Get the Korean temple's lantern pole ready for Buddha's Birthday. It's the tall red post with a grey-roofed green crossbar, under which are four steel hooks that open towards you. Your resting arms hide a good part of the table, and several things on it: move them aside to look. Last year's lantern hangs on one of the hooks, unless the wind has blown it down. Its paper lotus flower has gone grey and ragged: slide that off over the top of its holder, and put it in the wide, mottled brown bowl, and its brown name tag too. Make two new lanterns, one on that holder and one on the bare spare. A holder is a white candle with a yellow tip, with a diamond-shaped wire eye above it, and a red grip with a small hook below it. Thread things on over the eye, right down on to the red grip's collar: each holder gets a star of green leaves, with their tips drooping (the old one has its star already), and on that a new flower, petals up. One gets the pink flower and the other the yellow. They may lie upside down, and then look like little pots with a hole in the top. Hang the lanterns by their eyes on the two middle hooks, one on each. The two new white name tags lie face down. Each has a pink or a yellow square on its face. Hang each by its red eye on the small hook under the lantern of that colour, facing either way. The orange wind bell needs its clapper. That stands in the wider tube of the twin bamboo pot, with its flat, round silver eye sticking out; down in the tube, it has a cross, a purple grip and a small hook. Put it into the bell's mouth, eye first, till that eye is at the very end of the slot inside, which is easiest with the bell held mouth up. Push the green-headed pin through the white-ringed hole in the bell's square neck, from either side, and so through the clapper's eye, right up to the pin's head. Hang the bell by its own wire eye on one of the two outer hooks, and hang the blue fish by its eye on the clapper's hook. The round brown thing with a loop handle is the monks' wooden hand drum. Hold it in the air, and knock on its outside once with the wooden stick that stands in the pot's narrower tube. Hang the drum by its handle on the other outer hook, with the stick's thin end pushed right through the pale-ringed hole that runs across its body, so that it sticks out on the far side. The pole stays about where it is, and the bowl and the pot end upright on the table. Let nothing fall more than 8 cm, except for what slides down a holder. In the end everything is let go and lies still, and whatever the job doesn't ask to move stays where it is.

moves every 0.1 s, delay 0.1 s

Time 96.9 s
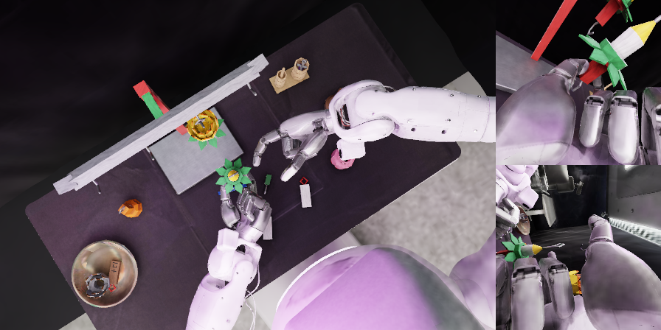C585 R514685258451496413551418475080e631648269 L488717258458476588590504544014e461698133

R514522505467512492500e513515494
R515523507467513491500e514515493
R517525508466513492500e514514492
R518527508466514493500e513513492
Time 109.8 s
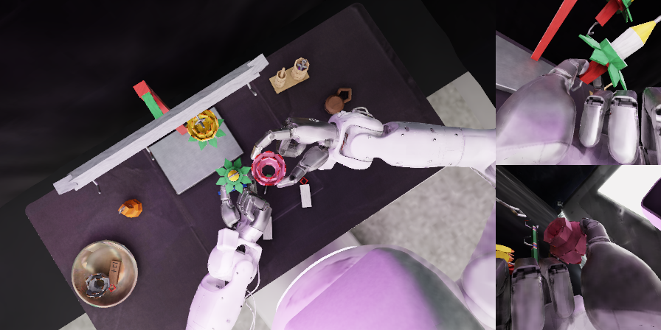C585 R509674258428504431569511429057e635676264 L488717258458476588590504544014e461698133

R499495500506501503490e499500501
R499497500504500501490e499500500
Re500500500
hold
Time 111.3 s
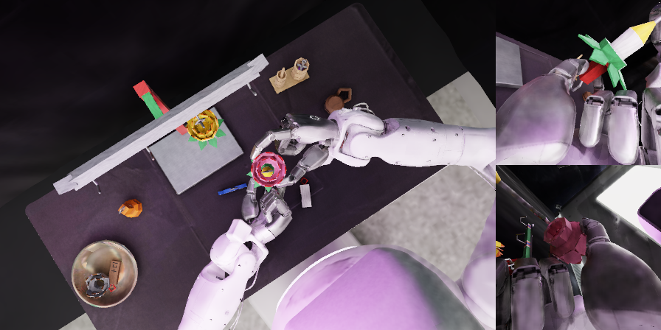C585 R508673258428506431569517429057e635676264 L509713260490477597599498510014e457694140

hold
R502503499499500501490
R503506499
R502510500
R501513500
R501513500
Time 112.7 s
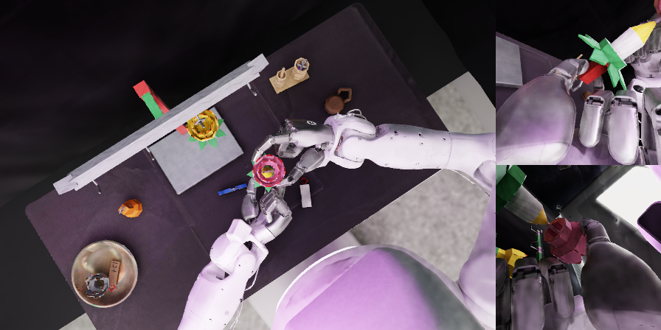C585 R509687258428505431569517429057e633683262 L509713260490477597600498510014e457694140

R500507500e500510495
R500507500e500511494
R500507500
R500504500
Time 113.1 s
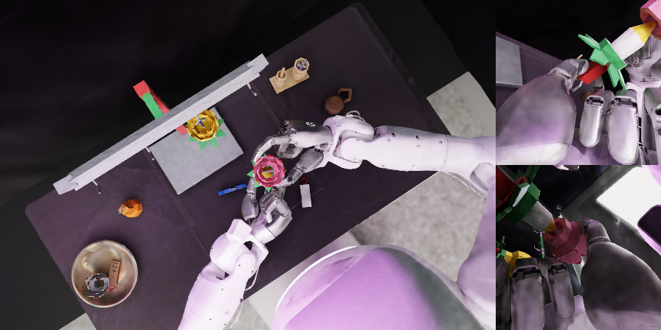C585 R509690258428505431568517429057e633685260 L509713260490477597600498510014e457694140

R500504500
R500504500
R500504500e501508495
R500504500e501510494
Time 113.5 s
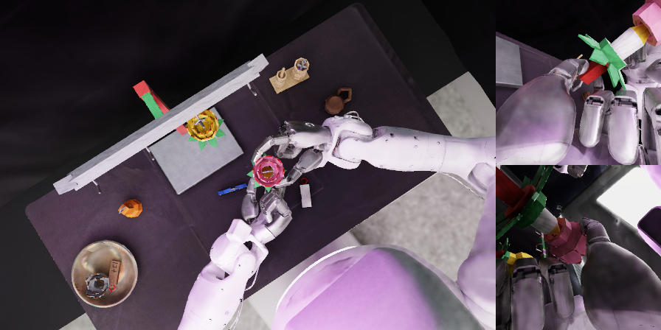C585 R509692258428505431569517429057e633686260 L509713260490477597600498510014e457694140

R500503500
R500503500
R500503500
R500503500
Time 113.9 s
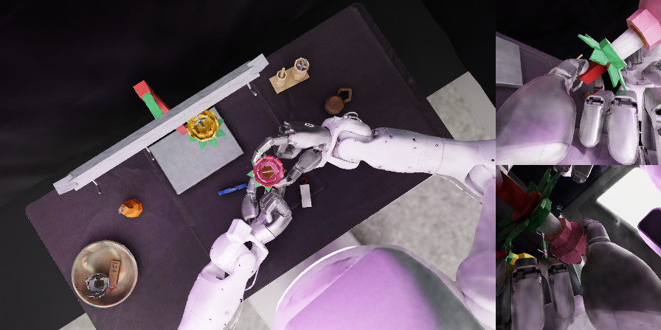C585 R509693258428505431569517429057e633689258 L509713260490477597600498510014e457694140

R501503500e501508494
R501503500e501509493
R500504500
R500503500
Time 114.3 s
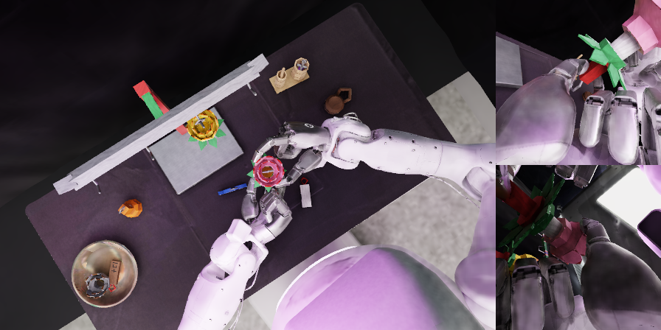C585 R510695258428505431568517429057e633691257 L509713260490477597600498510014e457694140

R500503500
R500503500
hold
Re501505496
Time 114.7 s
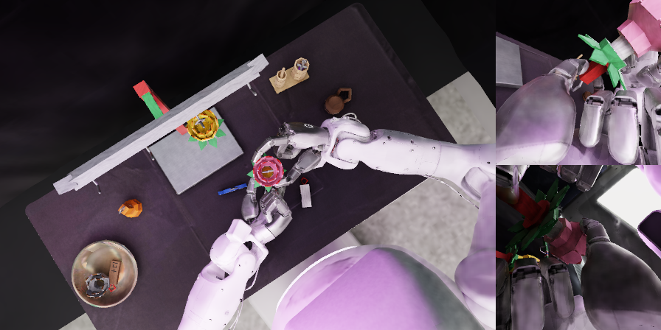C585 R510696258428505431569517429057e632692256 L509713260490477597600498510014e457694140

Re501505496
hold
hold
hold
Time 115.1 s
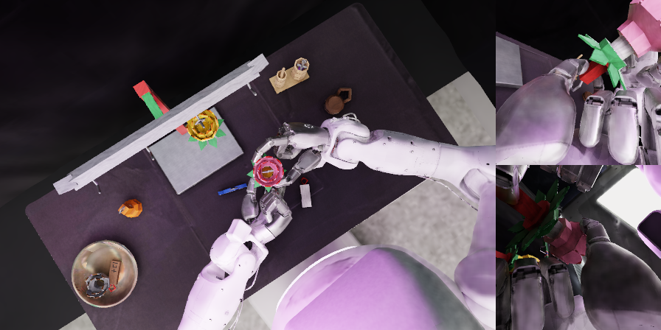C585 R510696258428505431568517429057e632693256 L509713260490477597600498510014e457694140

R500500500500500500528
R500500500500500500528
R500500500500500500516
hold
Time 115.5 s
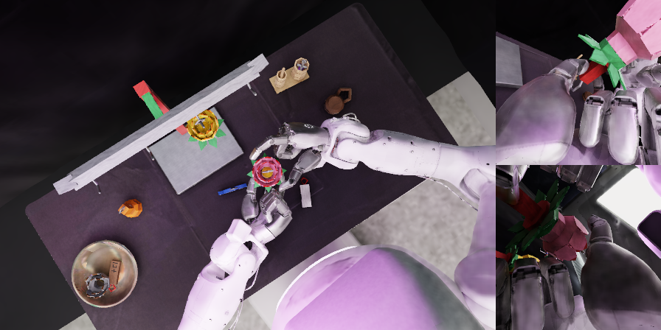C585 R510696258428505431568517429079e632693256 L509713260490477597600498510014e457694140

hold
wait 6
R503500503
R506500505
R506499506
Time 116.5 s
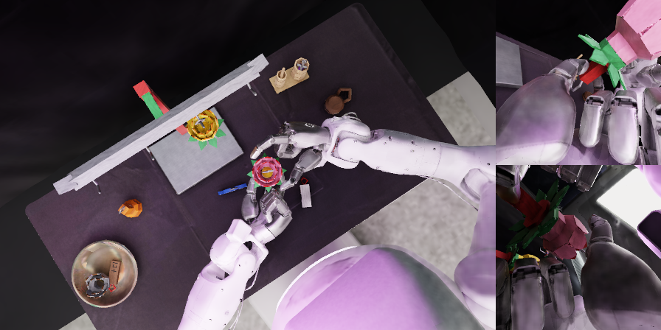C585 R511696259428505431569517429079e633693256 L509713260490477597600498510014e457694140

R506499506
R505500505e504504494
R504500504e503506493
R504500503
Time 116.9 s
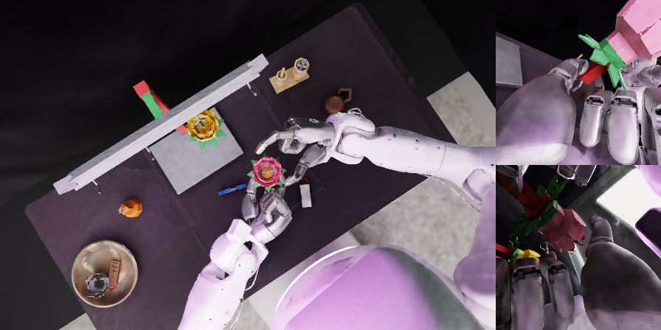C585 R513696261428505431569517429079e634693255 L509713260490477597600498510014e457694140

R504500503
R503500503
R503499503
R503499503e502506494
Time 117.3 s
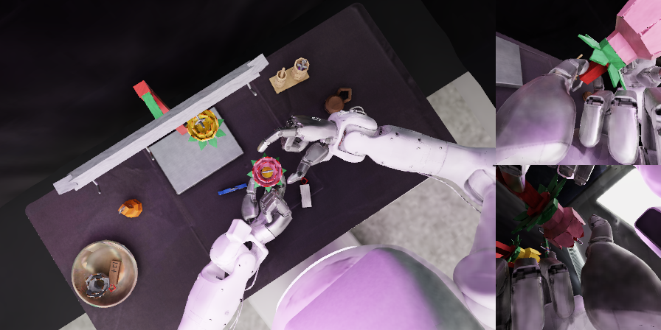C585 R514696262428505431569517429079e635693254 L509713260490477597600498510014e457694140

R503500503e501507493
R502501502
R502500502
R503499502
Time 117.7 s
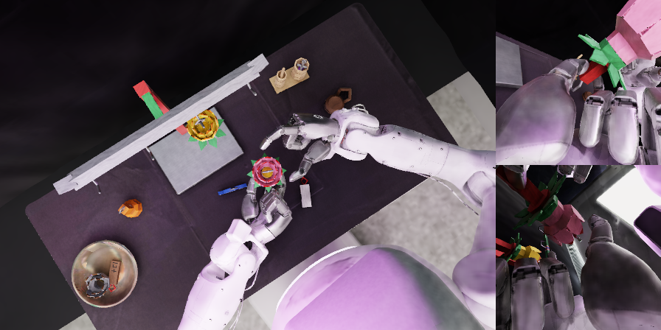C585 R515696263428505431569517429079e636694252 L509713260490477597600498510014e457694140

R503499503
R503499503e501507494
R503500502e501508492
R502501501
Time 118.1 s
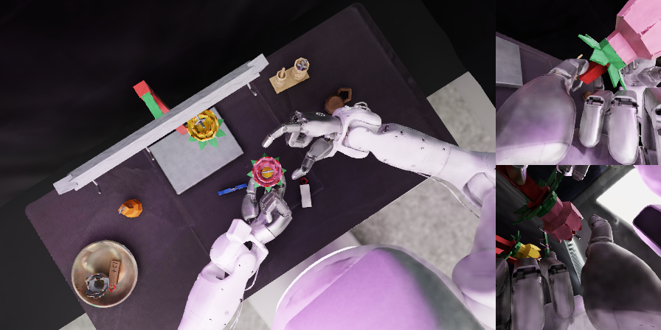C585 R517696265428505431569517429079e636695251 L509713260490477597600498510014e457694140

R502500502
R502499502
hold
Re500505496
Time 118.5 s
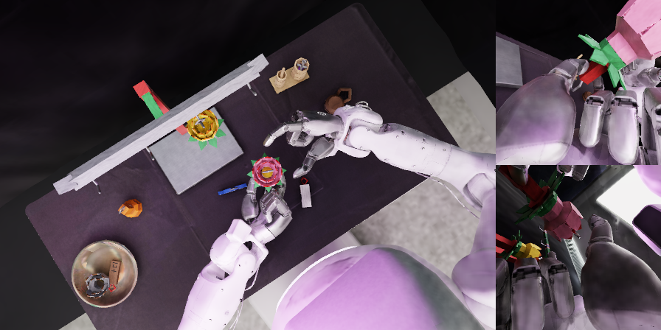C585 R517696265428506431569517429079e636696251 L509713260490477597600498510014e457694140

Re500505496
hold
hold
hold
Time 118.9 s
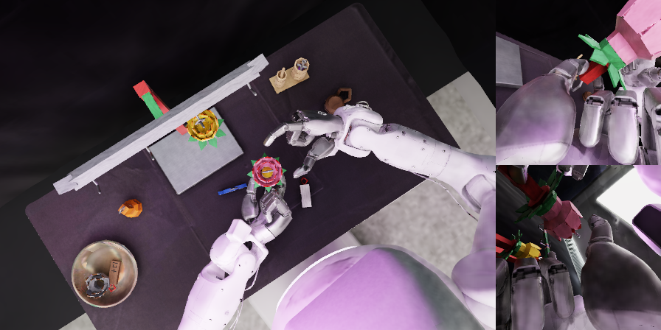C585 R517696265428505431569517429079e636697250 L509713260490477597600498510014e457693138

L481492500501495496490e498497492
L438474496504483489490e494490475
L409462488507475486490e493483464
L428470487506481490490e495485472
L471489493502493496490e498493488
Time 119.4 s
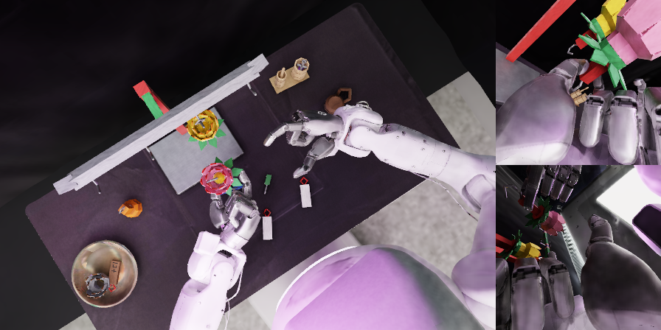C585 R517696265428505431569517429079e636697250 L478700256460474588591479536014e455690130

L496499498
hold
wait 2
L487500504497498503490e496495502
L457498512491494510490e488482504
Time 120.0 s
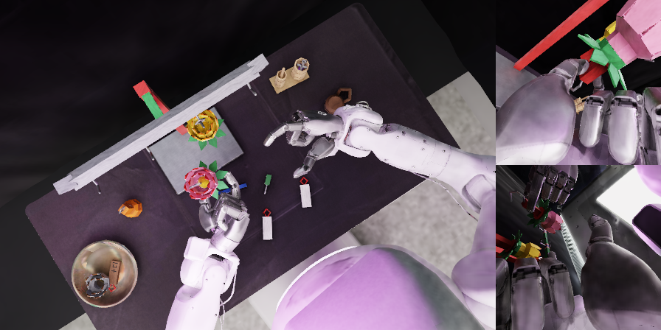C585 R517696265428505431569517429079e636697250 L472700257457476587590484540014e453685129

L434493514487490515490e484473505
L445489509490491512490e488478503
L477494503496496505490e495490501
L496499500
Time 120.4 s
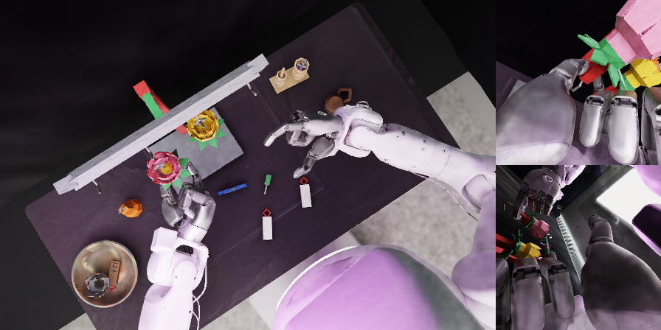C585 R517696265428505431569517429079e636697250 L455697260452480585587501549014e450679130

hold
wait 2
L498501503
L496501506
L498501505
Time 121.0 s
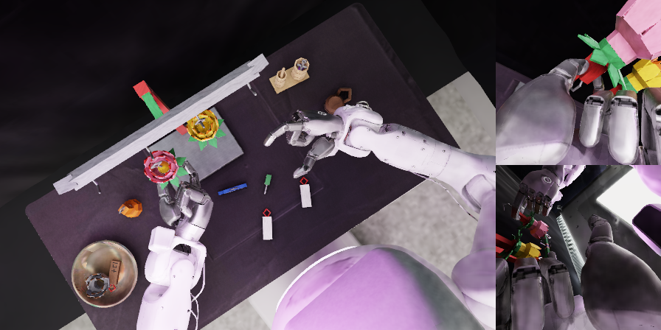C585 R517696265428505431569517429079e636697250 L454697262452480585587501549014e450679131

L498501505
L497501505
L498501505
L499501503
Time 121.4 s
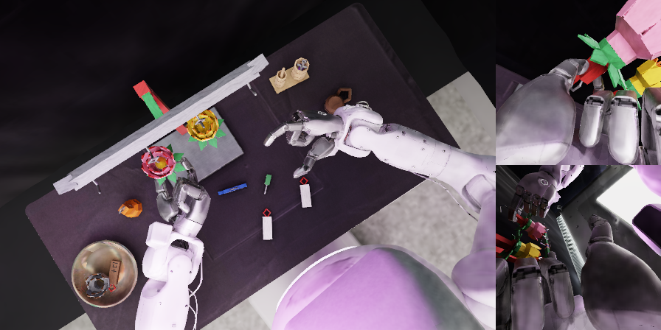C585 R517696265428505431569517429079e636697250 L453698264452480585587501550014e450680132

L500501502
L499502503
L499502503
L499502503
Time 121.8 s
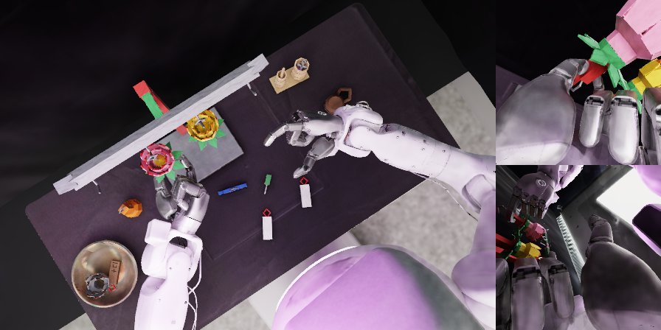C585 R517696265428505431569517429079e636697250 L452698265452480585587501549014e450681134

L499502502
L500501502
L500502503
L499502503
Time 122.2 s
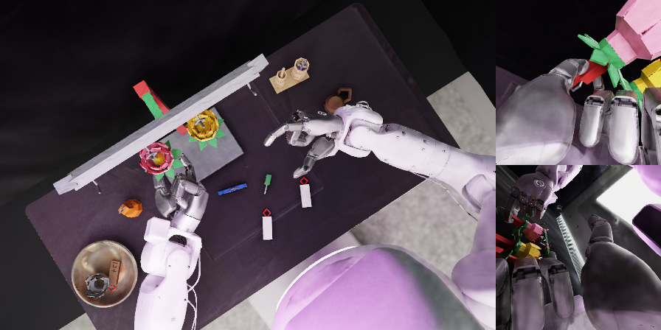C585 R517696265428505431569517429079e636697250 L451699266452480585587501550014e450681135

L499502502
L499502502
L500501502
L500502501
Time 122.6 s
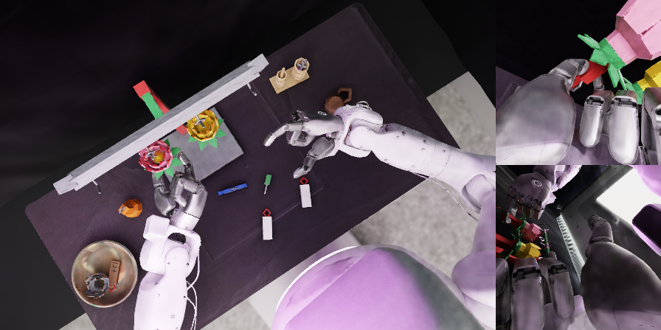C585 R517696265428505431569517429079e636697250 L451700267452480585587501549014e450682136

L500503501
L500503502
L500503501
hold
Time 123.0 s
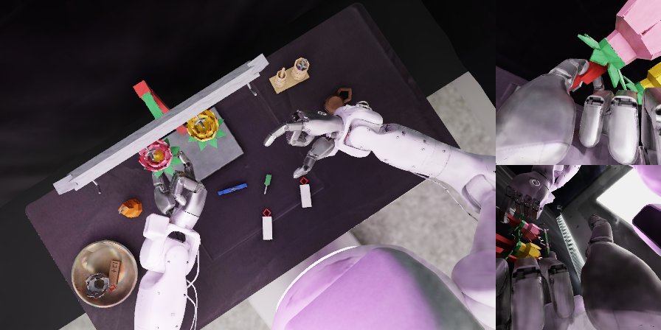C585 R517696265428505431569517429079e636697250 L450701267452480585587501549014e450682136

hold
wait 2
L500500500500501500525
L500500500500501500525
L500500500500500500516
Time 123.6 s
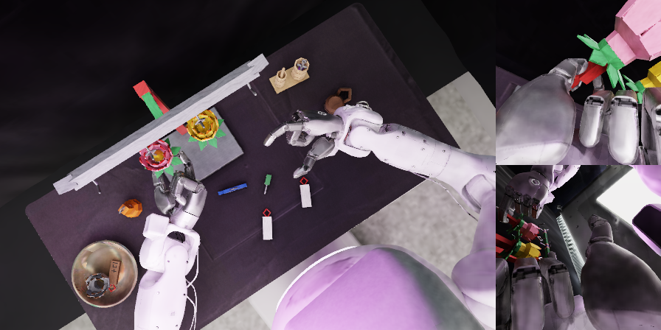C585 R517696265428505431569517429079e636697250 L451701267453480586587501549031e450682136

hold
hold
hold
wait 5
R499504497503500498461 L503501495
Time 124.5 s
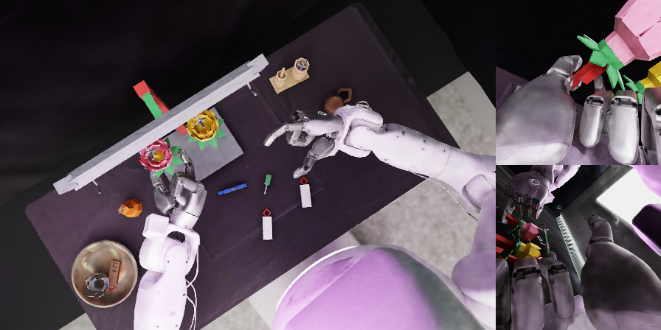C585 R517696265428505431569517429079e636696250 L451701267452480586587501549033e450682135

R499507494507499495461 L506503490
R499507494508498495488 L506504488
R499504496505498497500 L504502493
R499504496505499497500 L504502493
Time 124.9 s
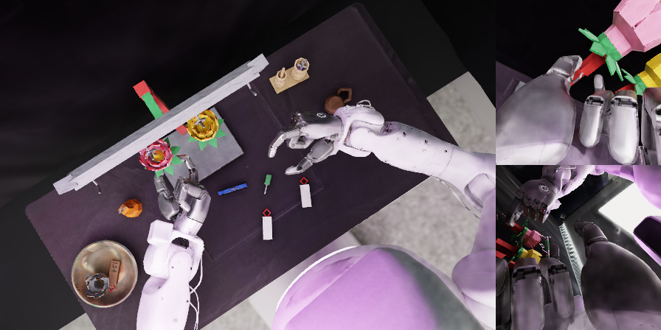C585 R517698263430516431571519432040e637695251 L453702263452480586587501549033e450681132

R499506495506498496500e500503498 L506502489
R499507495506498496500e499503498 L506503488
R499507495506498496500 L505503489
R499508494508497496500 L503501494
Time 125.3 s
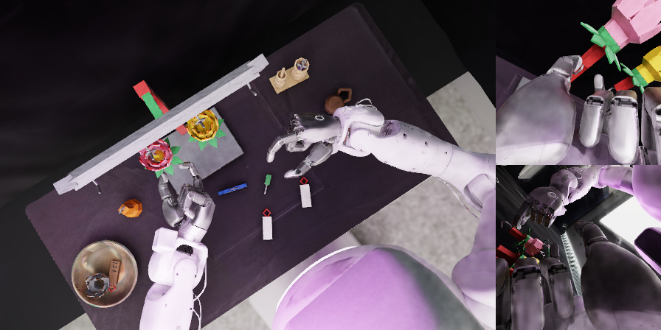C585 R516701261433526431574521436040e636695251 L456703259452480586587501549033e450681130

R499510492510496495500
R499510492510496494500
R499510493510496494500
R499511492511496495500
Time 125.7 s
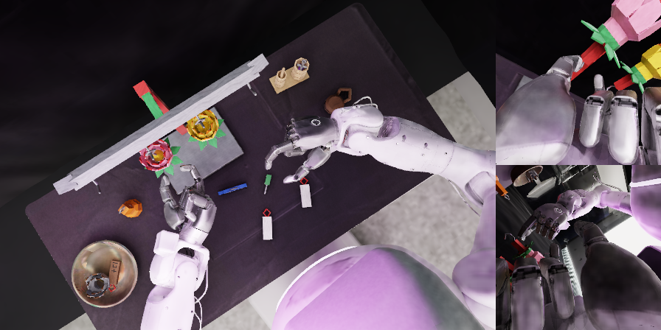C585 R516705258440542432580524444040e636694253 L456703258452480586587501549033e450680129

R499510493509497496500
R499509493508496496500
R498511493510495495500
R499509494509496496500
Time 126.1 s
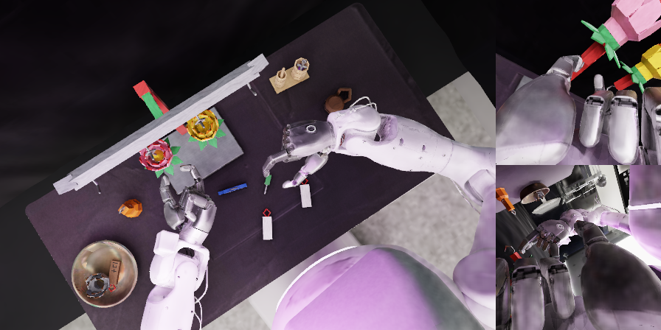C585 R515710254447556436584526453040e635693254 L456703258452480586587501549033e450680129

R499509493508497497500
R499511492510496496500
R499510493509496496500
R499510494508496496500
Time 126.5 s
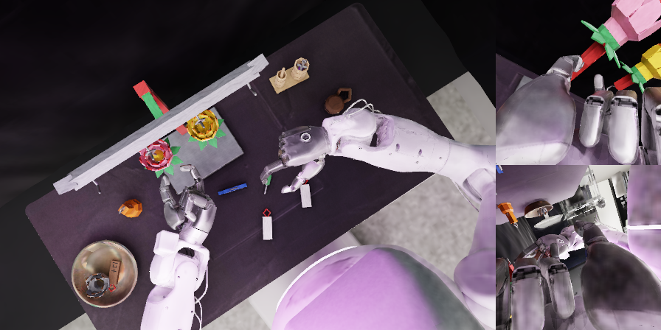C585 R515714251454567442588528462040e633692256 L456703258452480586587501549033e450680129

R499511493509495496500
R499510493509495497500
R499510492509496497500
R499511492510496496500e496493507
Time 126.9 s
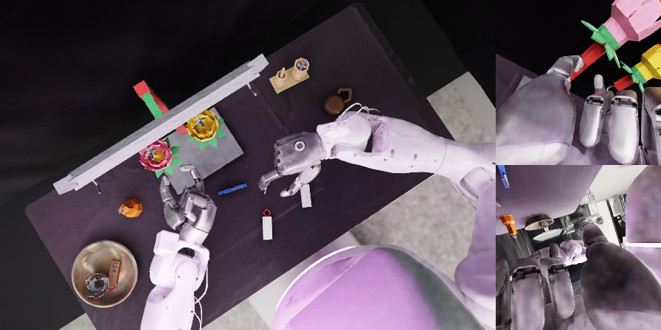C585 R515719248461577449592527472040e631691257 L456703258452480586587501549033e450680129

R499511493509496496500e495492508
R499510494509496497500
R499511493509496496500
R499511492509496496500
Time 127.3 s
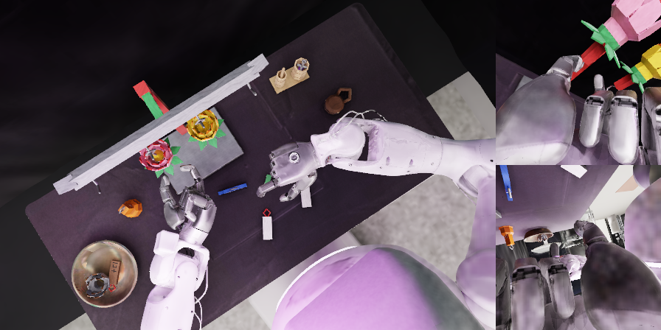C585 R514724245469586458595525482040e629690259 L456703258452480586587501549033e450680129

R499507495505497498500
R499507496505498498500
R499510494508497497500e495494506
R499511492509496496500e493494507
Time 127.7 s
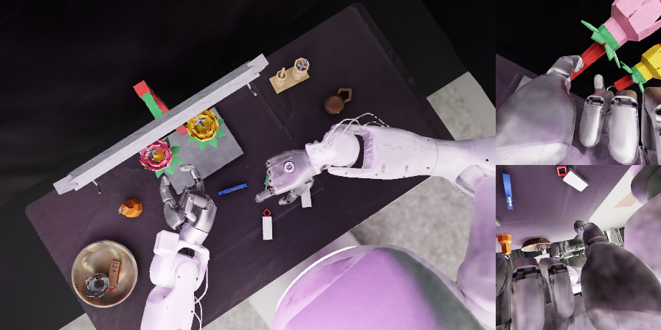C585 R514728242475590466597523489040e627690261 L456703258452480586587501549033e450680129

R500507496506497498500
R499507495505498498500
R499510493508497497500
R499511492508496497500
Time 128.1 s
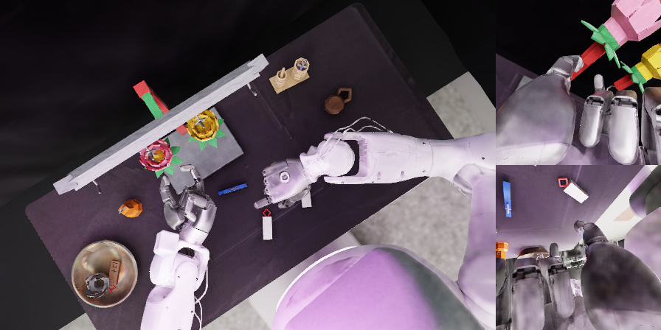C585 R514731240480595475598520495040e624689263 L456703258452480586587501549033e450680129

R499508494506498497500e493493507
R499508494506498497500e493491508
R499510494508497497500
R499511492508497497500
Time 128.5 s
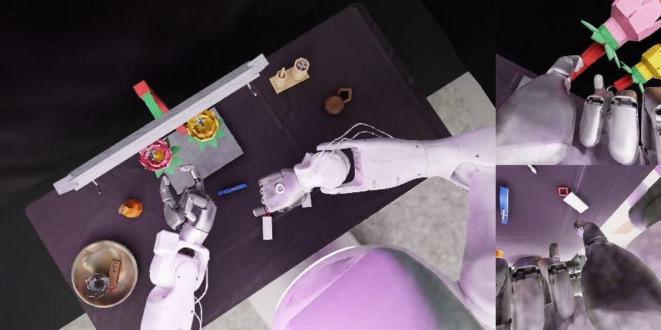C585 R513736237485598485599515501040e621687265 L456703258452480586587501549033e450680129

R499509493506497497500
R499509493506497497500e490493507
R499510493507497498500e489491508
R499510493507497498500
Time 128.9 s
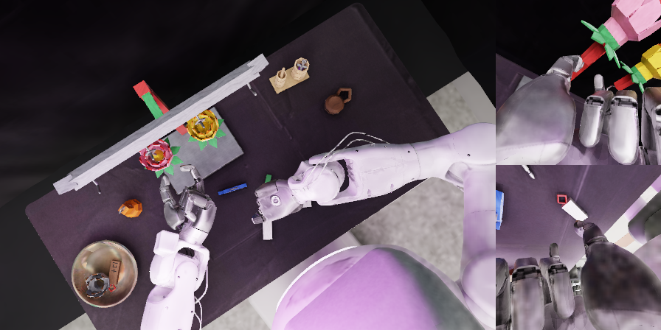C585 R513740234490599494599511507040e617687266 L456703258452480586587501549033e450680129

R499511492507497497500
R499506495504499498500
R500505496504499499500e490488508
R500508494505498498500e487485510
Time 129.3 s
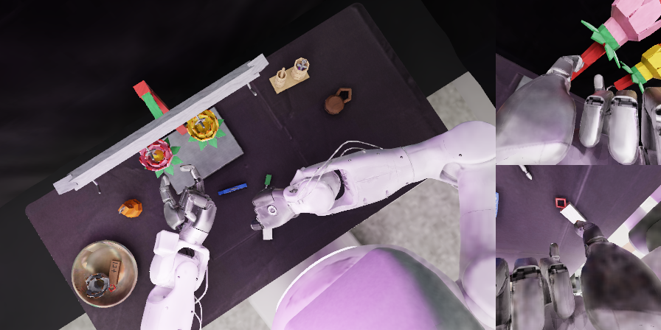C585 R513744231493600502599507511040e613686267 L456703258452480586587501549033e450680129

R499508495505498498500
R499508495505498498500
R499507495504498499500
R500506496504498499500e487488507
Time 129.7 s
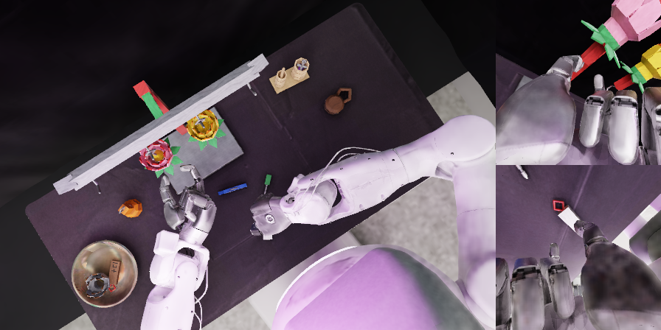C585 R512747229495600508599504514040e608682270 L456703258452480586587501549033e450680129

R500504498e488483508
R499502498502499499500
R500504497502499499500
R500505497503499499500
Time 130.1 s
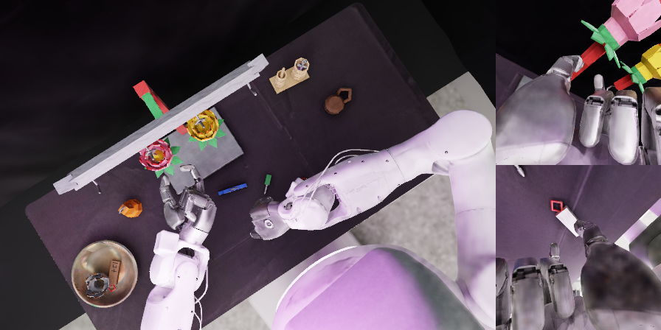C585 R512749227496599512599502516040e604679271 L456703258452480586587501549033e450680129

R500504498e488489504
R499503498502499500500e487485506
R499503499
R500503498502499499500
